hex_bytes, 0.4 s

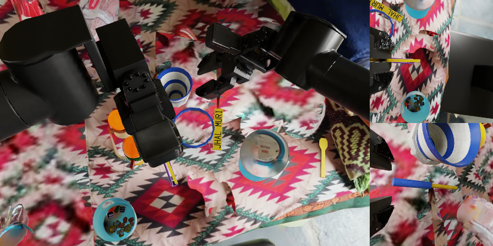R 39 785 412, -61 79 8, 10 -2 99, 43. L -43 604 173, 14 96 -23, -92 4 -40, 5. Camera 865, 0 94 35, 100 0 0

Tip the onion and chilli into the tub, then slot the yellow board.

7C97EF8587E282A83B7DA7DC7E88207D07F282DFFF
